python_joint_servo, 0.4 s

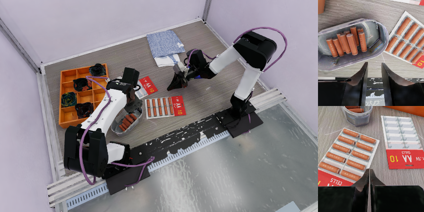R joints 24 93 29 32 -60 -38, 242 -42 75, 0 96 -26, 99 3 14, 0. L joints -39 65 46 -49 -10 -51, 185 167 108, 39 -9 -92, 22 -96 19, 23. Camera -265 248 873, 47 -21 -86, -42 -91 0
right.servo_j([0.427, 1.632, 0.509, 0.559, -1.053, -0.669])
right.gripper.move(0.000)
left.servo_j([-0.679, 1.129, 0.797, -0.848, -0.181, -0.883])
left.gripper.move(0.023)

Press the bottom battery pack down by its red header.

right.servo_j([0.422, 1.413, 0.322, 0.574, -1.144, -0.888])
left.servo_j([-0.912, 1.263, 0.853, -0.748, -0.211, -0.923])
left.gripper.move(0.022)
